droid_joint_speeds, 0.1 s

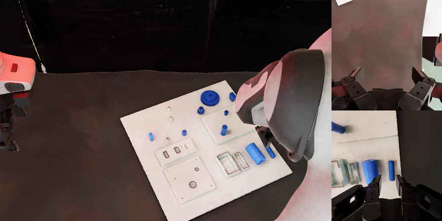R joints -9 3 -8 -152 1 155 -78, 406 -371 80, 0 0 -100, 27 -96 0, 27. L joints 1 -40 1 -155 -1 113 44, 324 256 289, -3 -3 -100, -100 -5 3, 85. Camera -128 -50 961, 59 -2 -81, -4 -100 0

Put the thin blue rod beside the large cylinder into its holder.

[-0.02, 0.02, 0.01, -0.01, -0.03, 0.04, -0.02, 0.68, 0.00, 0.00, 0.00, 0.00, 0.00, 0.00, 0.00, 0.00]
